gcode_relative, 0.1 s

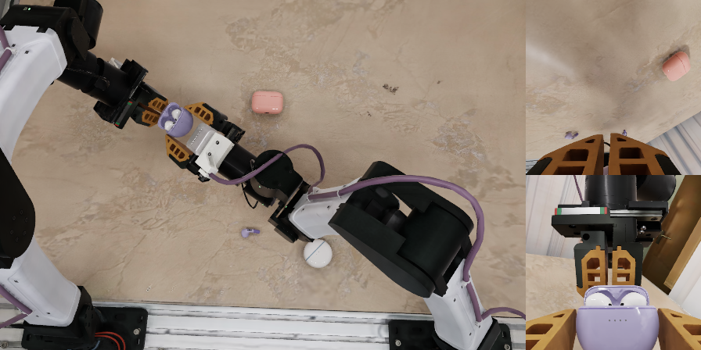R 318 153 138, 54 83 11, 76 -54 36, 49. L 346 195 119, -3 -58 -81, 77 -53 36, 0. Camera 18 16 802, 31 0 -95, 4 -100 1

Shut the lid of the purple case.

T1 G91 G1 X0.0 Y0.0 Z0.0 A0.0 B0.0 C0.0 S41.9
T2 G91 G1 X-1.9 Y-0.1 Z3.5
